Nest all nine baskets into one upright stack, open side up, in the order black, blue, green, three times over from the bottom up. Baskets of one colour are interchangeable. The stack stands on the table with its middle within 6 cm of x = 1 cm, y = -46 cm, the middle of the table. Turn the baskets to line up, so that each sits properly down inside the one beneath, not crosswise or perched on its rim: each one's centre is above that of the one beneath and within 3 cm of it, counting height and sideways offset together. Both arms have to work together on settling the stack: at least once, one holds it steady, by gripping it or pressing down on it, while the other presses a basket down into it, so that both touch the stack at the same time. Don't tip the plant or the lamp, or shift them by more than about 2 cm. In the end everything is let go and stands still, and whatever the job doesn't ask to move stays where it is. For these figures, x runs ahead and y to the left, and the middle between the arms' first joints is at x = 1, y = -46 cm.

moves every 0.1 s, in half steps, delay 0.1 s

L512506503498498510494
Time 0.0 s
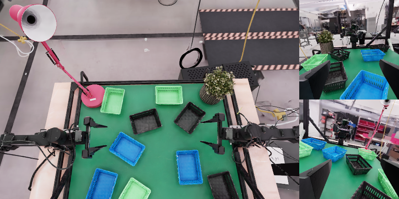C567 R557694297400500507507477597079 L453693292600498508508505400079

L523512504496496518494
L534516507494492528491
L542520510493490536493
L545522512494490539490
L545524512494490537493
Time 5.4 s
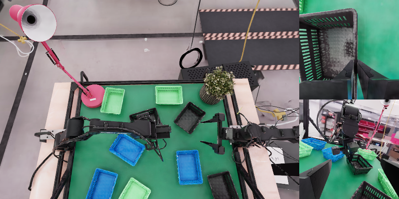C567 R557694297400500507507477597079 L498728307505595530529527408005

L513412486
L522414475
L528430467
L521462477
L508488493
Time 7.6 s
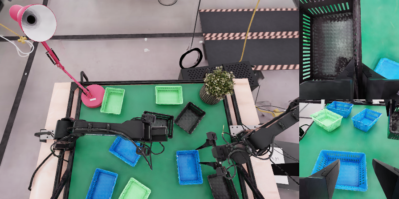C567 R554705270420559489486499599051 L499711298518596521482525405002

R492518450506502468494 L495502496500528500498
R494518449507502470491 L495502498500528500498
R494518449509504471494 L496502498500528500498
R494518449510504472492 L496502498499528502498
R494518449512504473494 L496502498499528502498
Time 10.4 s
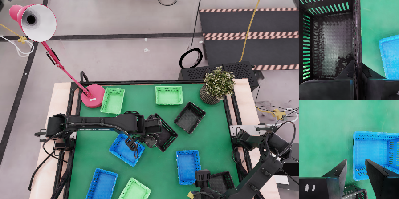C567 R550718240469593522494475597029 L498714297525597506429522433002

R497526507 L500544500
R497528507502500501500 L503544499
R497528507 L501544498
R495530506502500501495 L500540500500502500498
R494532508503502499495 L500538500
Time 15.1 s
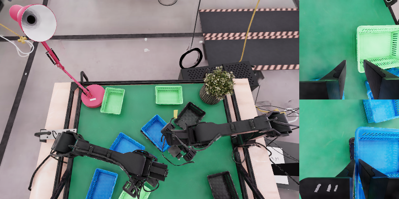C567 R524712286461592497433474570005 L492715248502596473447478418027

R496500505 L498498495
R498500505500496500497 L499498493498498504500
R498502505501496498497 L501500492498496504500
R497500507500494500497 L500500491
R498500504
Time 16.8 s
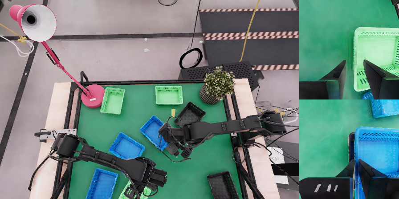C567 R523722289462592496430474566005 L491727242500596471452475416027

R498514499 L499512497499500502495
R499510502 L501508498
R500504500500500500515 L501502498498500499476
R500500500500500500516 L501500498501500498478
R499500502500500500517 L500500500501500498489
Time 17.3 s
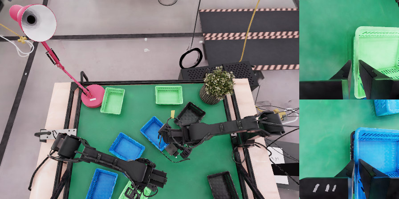C567 R523725288462592496430474567012 L490730242499596470452474416008

R499498502500500500506 L500500500
R503492499500500500508 L500484500
R505484498500500500506 L498470499
R519458491 L497442501
R533434480 L497420501
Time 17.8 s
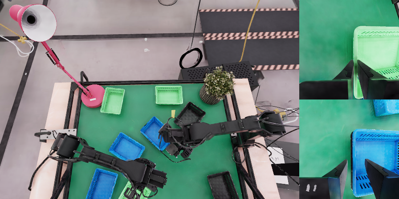C567 R524722288462593496430474567028 L490726242500596471452474416005

R542432464 L500414500
R548444456 L498424499
R530472472 L500456500
R510490492 L499486502
hold
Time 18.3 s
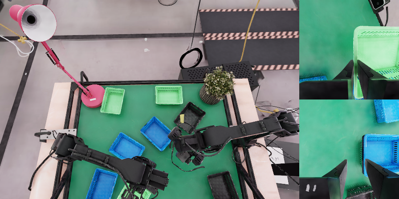C567 R532710281462592496430474567028 L490710241500596471452474416005

hold
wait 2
R505502494499496497500 L502500514500494500496
R512502483497490497500 L504498530500488500496
R520504474494484495500 L506500546500480500496
R524506467493482492500 L508498556500474500496
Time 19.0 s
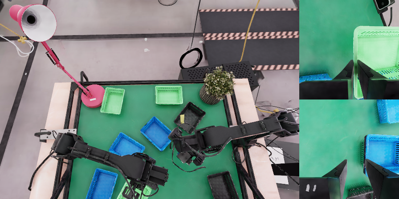C567 R534710279464593494427476564028 L491710245501596471456474414005

R526506466493480492500 L506500560500472500496
R526504468494480493500 L506498560500474500496
R526502468494480493500 L507500558498476499496
R526504466493480490500 L507500558498474499496
R526506466493480490500 L505500557500474500496
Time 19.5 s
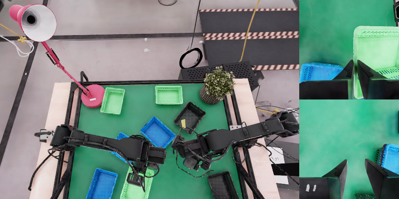C567 R540711271472594483416485552028 L492710260508596472477474406005

R525504465493480492500 L504498554500474500496
R525504465493480490500 L504498554500474500496
R526506466493480490500 L506498555500474500496
R526506466495480491500 L507500553500474500496
R526504466495480491500 L505500553500474500496
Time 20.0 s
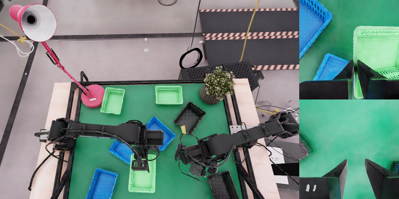C567 R546712262483595473407494537028 L494709274515596474499474403005

R526504468493480490500 L505498553500474500496
R526504468493480490500 L505498553500474500496
R525504465495478491500 L505500553500474500496
R525502465495478491500 L506500551500474500496
R526504466493480490500 L505500548500474500496
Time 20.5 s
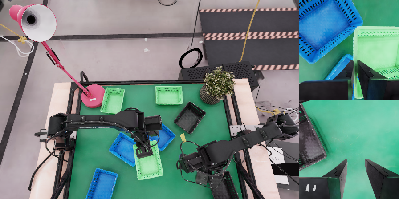C567 R553713254496594467402503520028 L495709287520596479521475406005

R526506466493480490500 L505498548498474499496
R526504466496480489500 L507500549500474500496
R526504468496480489500 L507498549500474500496
R526504468496480489500 L507498547500474500496
R526504468496480489500 L506498546500474500496
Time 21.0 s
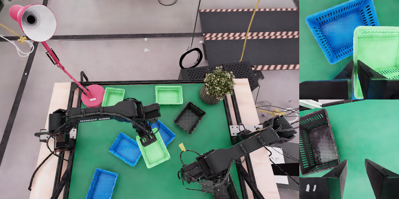C567 R559714246510592463401512503028 L496709299524596484541475413005

R526504468496480489500 L508498545500474500496
R522504470495482491500 L508498541500476500496
R516502479496488494500 L506500527500484500496
R512502483498490495500 L504500521500486500496
R512502483499490493500 L503498519498484499496
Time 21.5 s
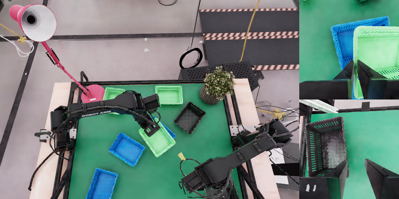C567 R565715239522590462403519488028 L498708308527596489557475422005

R513502486499492493500 L503498519500484500496
R509500489497494497500 L503500512500490500496
R507502490497494497500 L502500510500492500496
R506502492498494495500 L500500509500492500496
R506502492500496496500 L501500512500490500496
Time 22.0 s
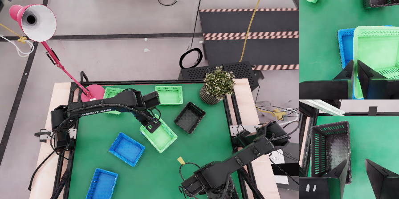C567 R567716236528588463404523482028 L498708312528596492565475428005

R506500492499496497500 L502500510500490500496
R506500492499496497500 L500500509500490500496
R505500494500496496500 L500498509500492500496
R503500497 L500500504
hold
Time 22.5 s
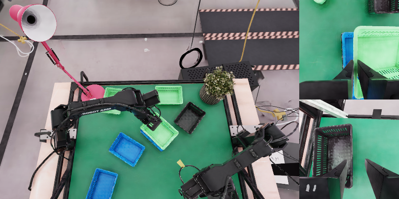C567 R568716234532587463406526479028 L499708314529596494570475433005

hold
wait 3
R498500495497504492500
R498500490495506487500
R499500488496508485500
R500498489497508483500
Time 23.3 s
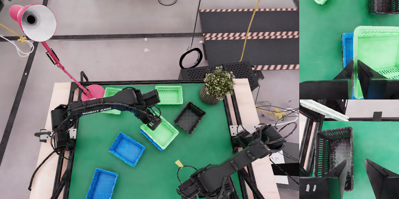C567 R568716233536585461407530480028 L499708314529596494570475434005

R499498493497506488500
R499498493497506488500
R499500493497508483500
R500500496499506488500
hold
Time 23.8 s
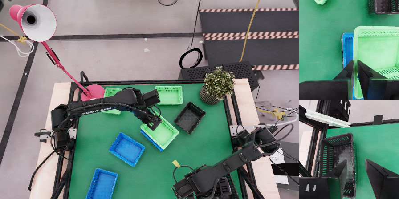C567 R568716231544578456410542485028 L499708314529596494570475434005

hold
hold
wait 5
R513516506501496507500 L498516499
R524530511502492514500 L494528499
R524542506503492517500 L496538500
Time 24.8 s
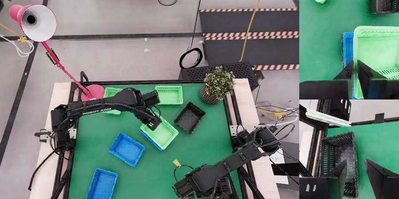C567 R569717232543580457410540484028 L498710314528596494571475434005

R518546499503492517500 L497536501501498498496
R513542495503492517500 L500534500
R511536496505492518500 L500532500
R508526497503496512495 L502524501
R507520499500500504495 L502520501
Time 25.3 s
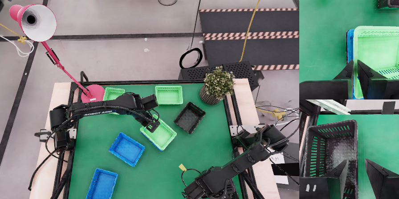C567 R574727232533587463406527478028 L497719314529595494571474434005

R504512500 L500512500
R503508499 L500510500
R501504498501500498476 L500504500500500500515
R503502499501500498476 L500500500500500500515
R500502500500500500489 L500498500500500500516
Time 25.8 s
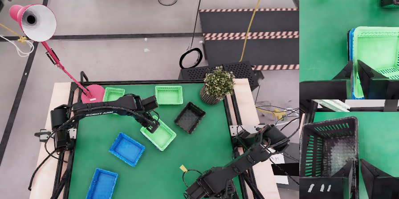C567 R574730231532587463406526479009 L497722314529595494571474434012

L500498500500500500507
R502482501 L497490501500500500508
R502464501 L495484502500500500506
R497428501 L479458502
R498402504 L465434500
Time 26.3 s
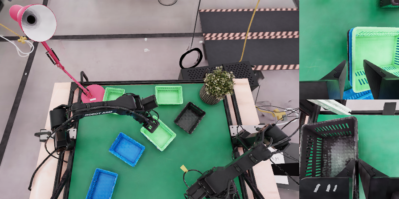C567 R574725231532587462406526479005 L497719314529596494571475434027

R494398508 L449430492
R490408513 L439444484
R492448507 L462470487
R498482504 L489490495
hold
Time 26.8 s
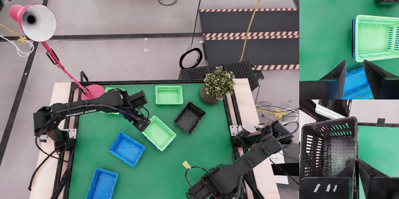C567 R573705233532587462406526479005 L486706312529596495571475435027

hold
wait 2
R491500511500508500496 L496500498
R482500520500516500496 L491502496
R470500533500524500496 L485504493500498500500
R465498539500532500496 L484504491
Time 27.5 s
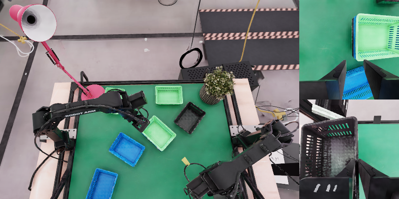C567 R570705236530587460405526486005 L485707312529596495571475435027

R461498544500534500496 L484504491500496500500
R462498545500534500496 L484504493
R462500545500534500496 L482506492500496500500
R464500545499532502496 L483506490500496500500
R467498544500534500496 L484504491
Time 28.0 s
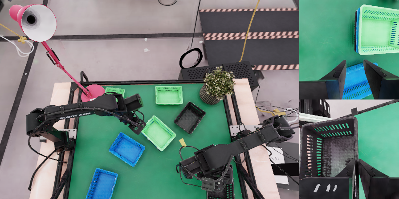C567 R561705247517587454405526514005 L481708309530595495573474436027

R467498544500534500496 L484504491500496500500
R468500543500534500496 L484504493
R468498543499532502496 L484504493500496500500
R470498543500534500496 L484504493500496500500
R470498543500534500496 L482506492500494500500
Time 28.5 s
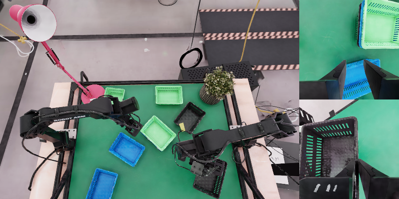C567 R553705258503587451412526541005 L477708307530595496575474439027

R470498542500534500496 L484504493
R472498542500534500496 L484504493499496502500
R472498542500534500496 L484504491
R473498541500532500496 L483506490500498500500
R473498541500532500496 L482506492502496501500
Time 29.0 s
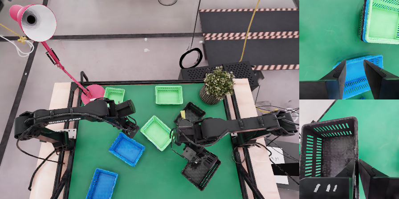C567 R545705268489587452428526565005 L473709305529595496577474441027

R475500541500534500496 L484504493
R476500540500534500496 L484504493500496500500
R476498540500534500496 L483504490
R474498539499534502496 L483504490500496500500
R477498538499534502496 L484506491
